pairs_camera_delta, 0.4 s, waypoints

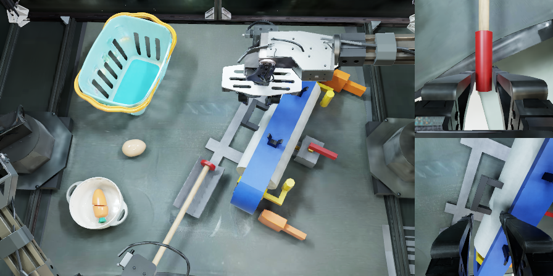R 108 -80 771, 7 25 97, 99 8 -9, 34. L -141 318 728, 16 5 99, 89 43 -16, 20. Camera 855, -1 -36 -93

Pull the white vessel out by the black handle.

R: position x=-5 y=+9 z=+49 rotation rx=+3.5 ry=+6.1 rz=+19.5 grip=+1 | L: position x=+0 y=+0 z=+0 grip=-20
